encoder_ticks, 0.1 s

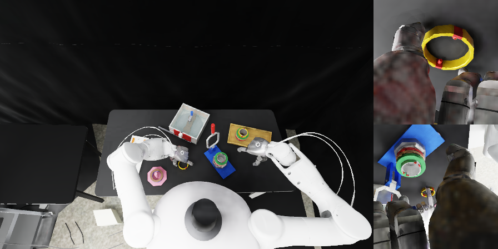R joints 76 -90 15 118 -123 18 31, 345 -272 238, 1 0 -100, -74 -67 0, 85, tips -53 -54 197, -50 -152 196, -18 -80 94, 2 -80 88, 23 -81 82. L joints 98 -22 -55 76 -118 -30 23, 373 84 16, 0 -1 -100, 8 -100 1, 75, tips -51 60 197, -50 147 197, -17 77 97, 3 78 91, 24 78 85. Camera 8 50 1295, 45 1 -90, 0 -100 -1
2909,1022,2216,3395,649,2247,2406,85,-53,-54,197,-50,-152,196,-18,-80,94,2,-80,88,23,-81,82,3164,1802,1425,2913,710,1706,2311,75,-51,60,197,-50,147,197,-17,77,97,3,78,91,24,78,85

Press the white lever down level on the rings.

2909,1022,2216,3395,649,2247,2406,86,-52,-55,197,-49,-152,196,-18,-80,94,2,-80,88,23,-81,82,3175,1797,1425,2926,711,1710,2312,78,-50,60,197,-49,146,198,-17,77,97,3,78,91,24,78,85
